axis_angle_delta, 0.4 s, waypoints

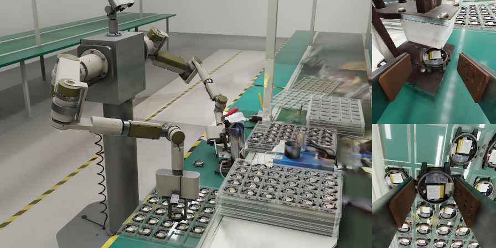R 466 -442 68, 0 0 -100, -99 -14 0, 48. L 474 146 61, 34 -84 -41, -93 -35 -6, 62. Camera 946 -1677 896, -32 88 -34, 94 34 0

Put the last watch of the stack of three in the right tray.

right position: 1.4 -4.7 -1.6; rotation: -0.05 0.01 -1.00 6.0; gripper: 3.6
left gripper: 6.2
